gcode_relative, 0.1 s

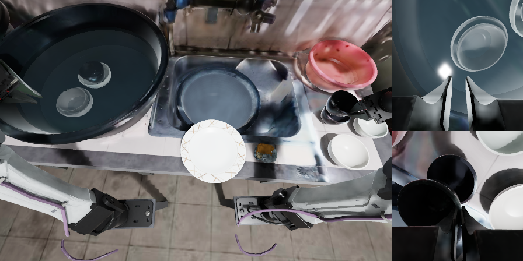R 278 -513 318, 33 -33 -89, -92 -34 -22, 5. L 333 482 345, 32 -3 -95, 61 -76 23, 19. Camera 42 4 752, 39 -2 -92, -2 -100 2

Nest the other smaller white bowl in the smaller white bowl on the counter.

T1 G91 G1 X0.0 Y0.0 Z0.0 A0.0 B0.0 C0.0 S0.0
T2 G91 G1 X0.7 Y1.1 Z-2.6 A0.0 B0.1 C0.1 S19.0
